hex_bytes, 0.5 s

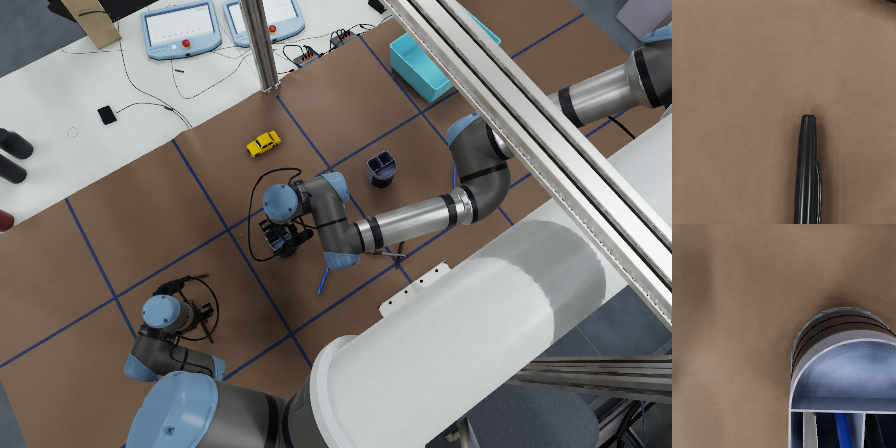R -155 1191 396, -10 97 20, -85 2 -53, 10. L -407 1320 114, 0 100 0, 84 0 54, 32. Camera 1361, 0 95 30, 100 0 0

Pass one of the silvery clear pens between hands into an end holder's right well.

8528058CF800800800FE98168058D67FF8017ECCE3
